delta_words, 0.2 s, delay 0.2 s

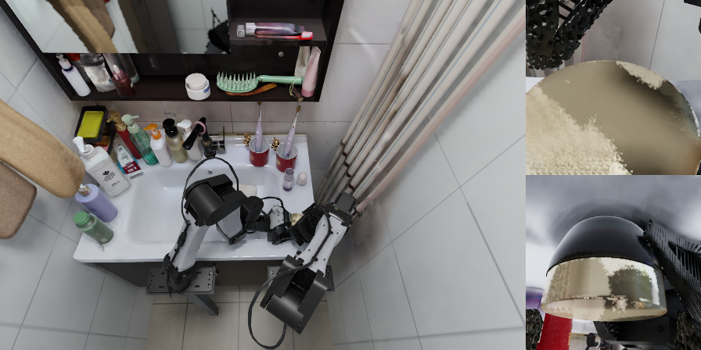R 130 852 361, -42 81 41, -69 1 -73, 86. L 124 902 365, 95 30 1, 2 -1 -100, 72. Camera 917, 2 84 54, 100 -2 0

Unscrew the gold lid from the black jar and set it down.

R down 7 away 3 tipnear 1 cw 1 tipright 1 close 9 L close 41
